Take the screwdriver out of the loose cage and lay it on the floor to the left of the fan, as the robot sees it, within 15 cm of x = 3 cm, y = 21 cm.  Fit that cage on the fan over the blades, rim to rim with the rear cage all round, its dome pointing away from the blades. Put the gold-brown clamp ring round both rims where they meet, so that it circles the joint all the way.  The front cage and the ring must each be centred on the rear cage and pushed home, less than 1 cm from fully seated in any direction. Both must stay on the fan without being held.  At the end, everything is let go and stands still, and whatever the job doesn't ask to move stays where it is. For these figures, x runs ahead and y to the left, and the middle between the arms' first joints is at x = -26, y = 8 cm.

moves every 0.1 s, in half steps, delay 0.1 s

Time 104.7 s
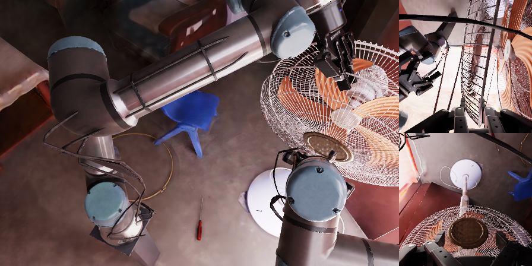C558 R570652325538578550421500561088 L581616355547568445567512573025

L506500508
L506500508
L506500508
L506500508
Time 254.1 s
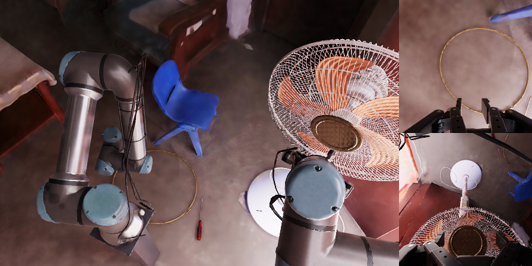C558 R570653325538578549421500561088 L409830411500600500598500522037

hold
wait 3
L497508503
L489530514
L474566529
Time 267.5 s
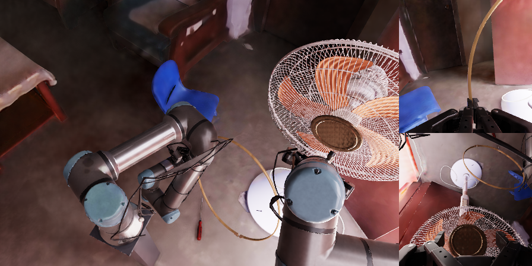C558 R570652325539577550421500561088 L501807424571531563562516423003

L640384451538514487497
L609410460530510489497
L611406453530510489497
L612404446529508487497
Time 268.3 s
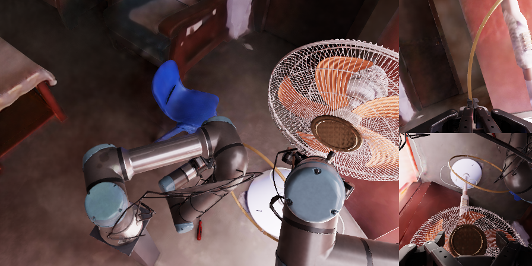C558 R570652325539577550421500561088 L530783412578507562557531424003

L594402421519502483497
L600392410515500480497
L597378398508498474497
L573404417504498479497
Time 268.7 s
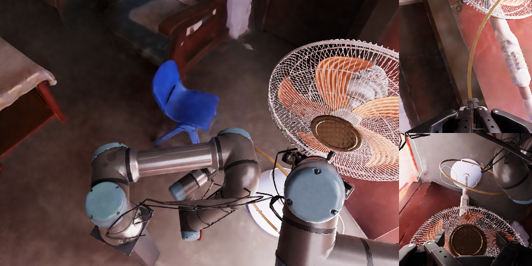C558 R570652325539577550421500561088 L542771403579496561559533426003

L569400413496496476497
L552396420483494472497
L546386421471494465497
L530384434461492461497
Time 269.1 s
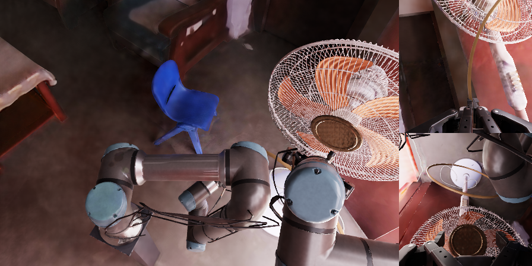C558 R570652325539577550421500561088 L550758393577488562563526427003

L516388447455494457497
L506396464450494456497
L498404477448494457497
L496410486448494457497
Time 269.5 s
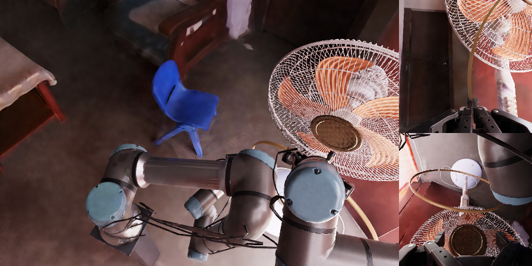C558 R570652325539577550421500561088 L553744386573487567567501426003

L494414492448494457497
L497416493448492457497
L499418494448492457497
L506416493448492457497
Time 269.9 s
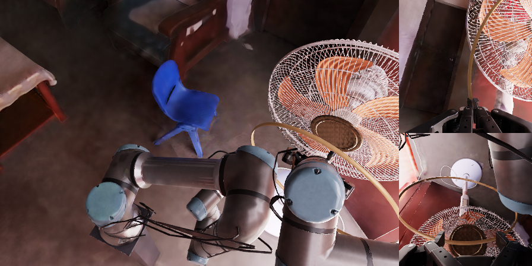C558 R570652325539577550421500561088 L553734385569489571567473431003

L509416491447490455497
L521410482447490455497
L528406474447488455497
L524426476461490467497
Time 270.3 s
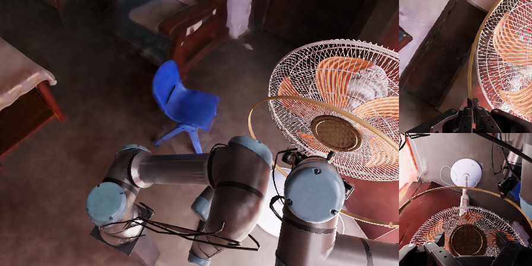C558 R570652325539577550421500561088 L554723384565493576562447442003

L518448481474494476497
L510470489485496487497
L504486494493498494497
L503494497
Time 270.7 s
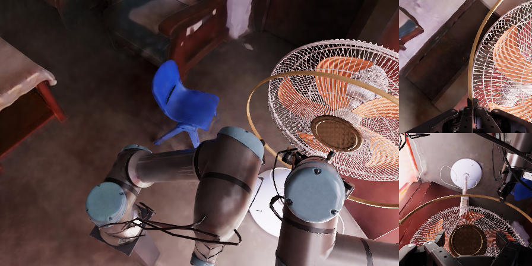C558 R570652325539577550421500561088 L556716381562496579557433452003

hold
hold
hold
hold
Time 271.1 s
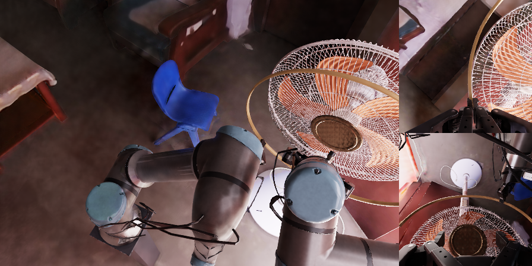C558 R570652325539577550421500561088 L557716381561496579557432453003

L506500508
L513500518
L518500527502500499497
L523500532
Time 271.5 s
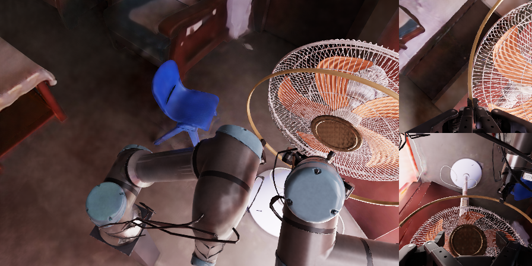C558 R570652325539577550421500561088 L557716382561497579557433453003

L523500532
L523500532
L521502528
L520502526
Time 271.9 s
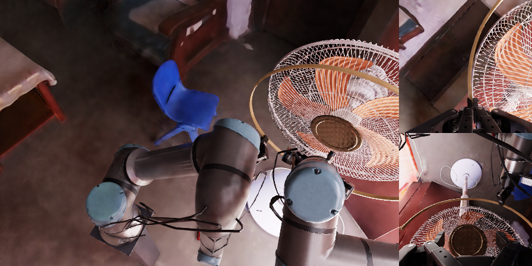C558 R570652325539577550421500561088 L560715386561496579556432453003

L518502525
L516502521503500501497
L513502518
L512502517
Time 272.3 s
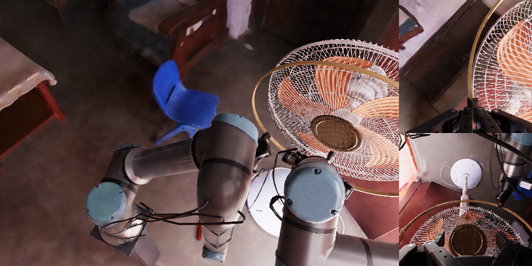C558 R570652325539577550421500561088 L562715389561495579557433452003

L511502515
L510502513
L510500513
L509500511
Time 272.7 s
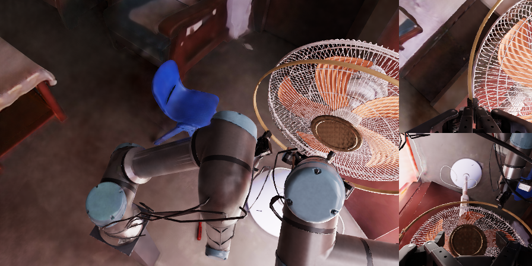C558 R570652325539577550421500561088 L563715390561495579557433452003

L509500511
L509500509
L509500509
L506502508
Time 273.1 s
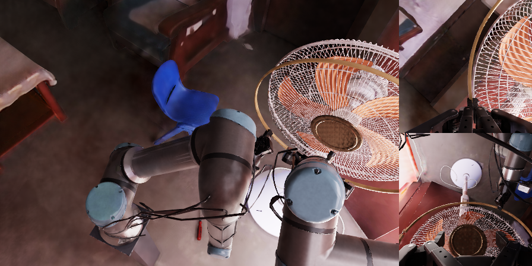C558 R570652325539577550421500561088 L564715392561495579557433452003

L506502508
L506502508
L506502508
L505502507
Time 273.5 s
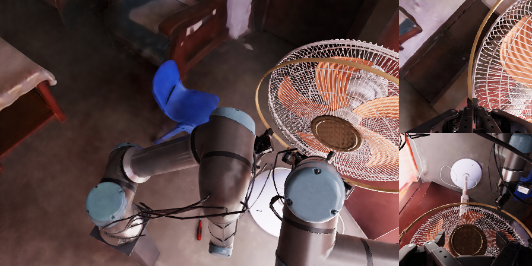C558 R570652325539577550421500561088 L565715393561495579557433452003

L505502507
L505502507
L505502507
L506502508
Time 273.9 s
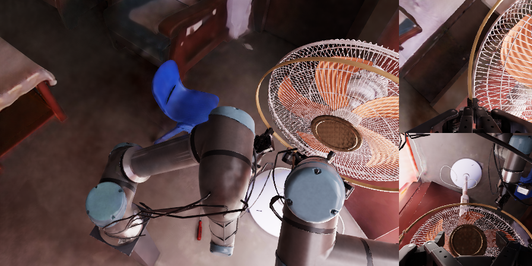C558 R570652325539577550421500561088 L565715393561495579557433452003

L505502507
L504502505
L503502503
hold
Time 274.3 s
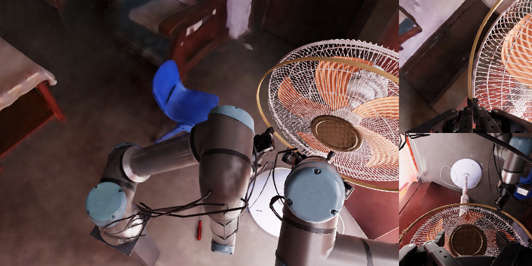C558 R570652325539577550421500561088 L566715394561495579557433452003

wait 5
L501500502
L502498504
L502498505498498501497
L504498505
L505498507
L505496507
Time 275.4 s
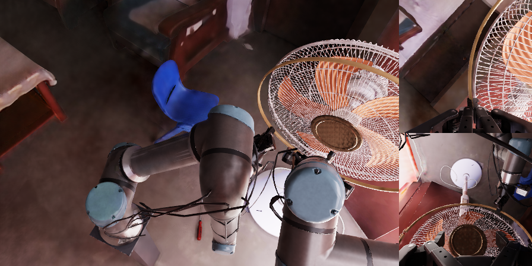C558 R570652325539577550421500561088 L567716395561496579557433452003

L505496507
L502498505
L504498505
L504498505
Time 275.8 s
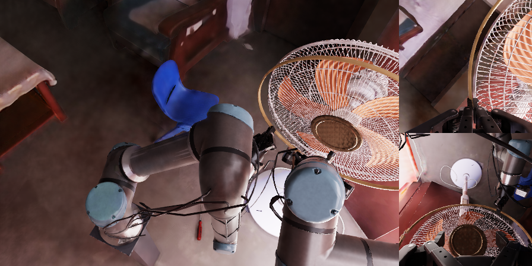C558 R570652325539577550421500561088 L567716395561496580558433453003

L504498505498498501497
L505498507
L505498507
L503496507
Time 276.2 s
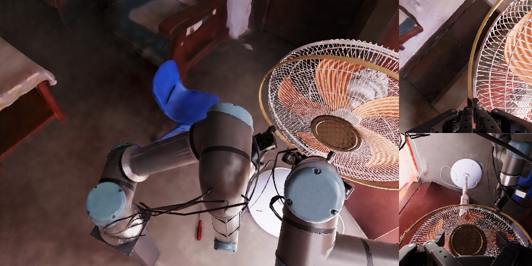C558 R570652325539577550421500561088 L568716396560497580558433453003

L503496507
L502496505
L504496505
L504496505
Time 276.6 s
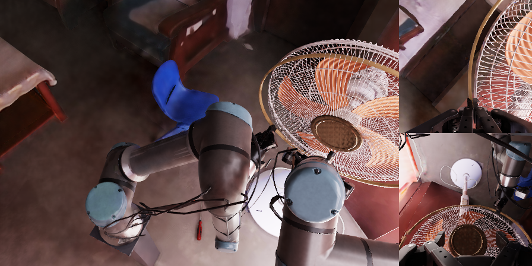C558 R570652325539577550421500561088 L568716397560497580559433454003

L505496507
L505496507
L505496507
L505496507
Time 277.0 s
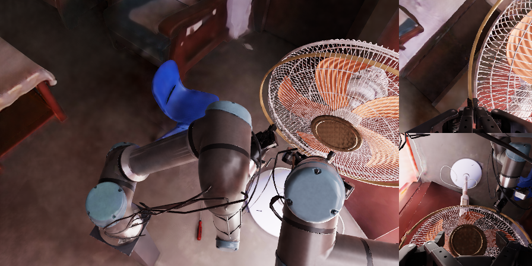C558 R570652325539577550421500561088 L569716398560497580559433454003

L504496505
L504496505
L504496505
L505496507
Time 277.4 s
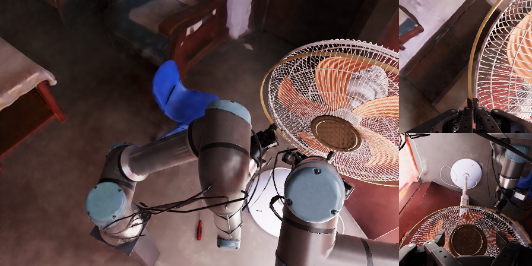C558 R570652325539577550421500561088 L569716398560497580559433454003

L505496507
L505496507
L505496507
L504498505
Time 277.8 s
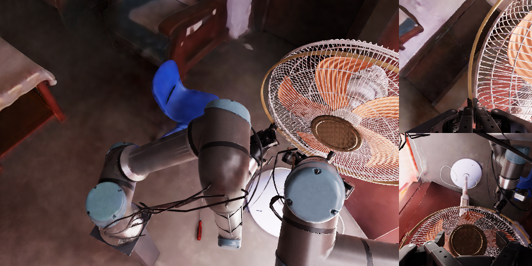C558 R570652325539577550421500561088 L570715399560497580559433454003

L504498505
L505498507
L505498507
L505498507
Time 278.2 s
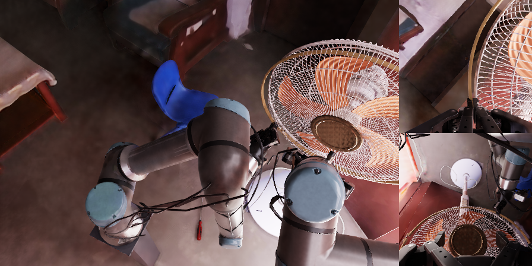C558 R570652325539577550421500561088 L570715400560497580558433454003

L507498506
L507498506
L504498505
L504498505
